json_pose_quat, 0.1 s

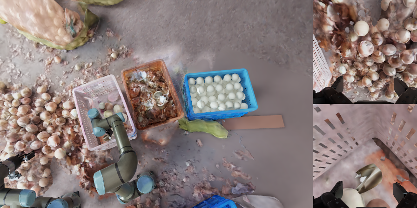R 441 -68 97, -33 2 -94, 49 86 -15, 86. L 374 360 419, 46 -1 -89, 0 100 -1, 88. Camera 110 -401 1612, 30 -9 -95, -25 -97 1
{"right": {"position": [0.441, -0.068, 0.097], "rotation": [0.165, -0.261, -0.950, 0.034], "gripper": 0.086}, "left": {"position": [0.374, 0.360, 0.419], "rotation": [0.237, 0.001, 0.971, -0.005], "gripper": 0.088}}

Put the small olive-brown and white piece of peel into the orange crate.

{"right": {"position": [0.439, -0.068, 0.096]}}
